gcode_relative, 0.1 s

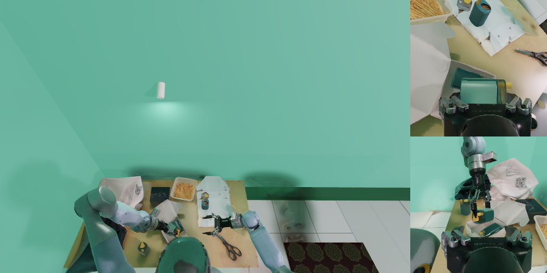R 364 -56 224, 3 91 -42, 100 -4 0, 86. L 373 137 114, 9 -52 -85, -64 -69 35, 86. Camera -43 -38 1427, 70 -2 -72, -1 -100 2

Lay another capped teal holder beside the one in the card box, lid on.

T1 G91 G1 X0.0 Y0.0 Z0.0 A0.0 B0.0 C0.0 S86.2
T2 G91 G1 X0.1 Y5.1 Z-2.6 A2.7 B-1.5 C-2.1 S46.0
